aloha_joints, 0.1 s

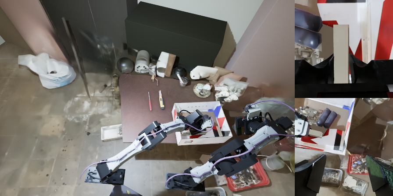R joints -58 102 90 -57 -45 -71, 288 -509 286, 73 15 -67, 31 -94 13, 83. L joints -55 160 129 -15 23 18, 323 -343 50, 5 -74 -67, -99 -11 5, 28. Camera -98 7 1093, 54 1 -84, 7 -100 3
[-0.967, 2.800, 2.256, -0.266, 0.397, 0.315, 0.32, -1.020, 1.787, 1.572, -0.992, -0.778, -1.247, 0.96]

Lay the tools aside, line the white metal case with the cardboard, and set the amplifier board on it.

[-0.955, 2.842, 2.280, -0.194, 0.362, 0.318, 0.00, -1.020, 1.787, 1.572, -0.992, -0.778, -1.247, 0.97]
